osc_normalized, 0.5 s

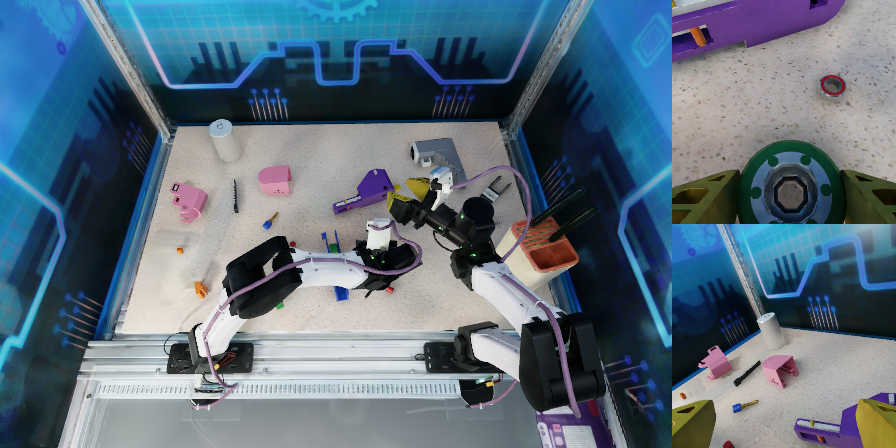R 320 -144 251, 69 72 -1, 68 -66 -30, 69. L 285 -101 51, 78 -5 -63, -5 -100 3, 50. Camera -164 -8 951, 49 1 -87, 0 -100 -2

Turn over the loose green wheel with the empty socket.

[0.000, 0.000, 0.000, 0.000, 0.000, 0.000, -0.52, 0.000, -0.004, -0.083, 0.001, 0.001, -0.006, 0.22]
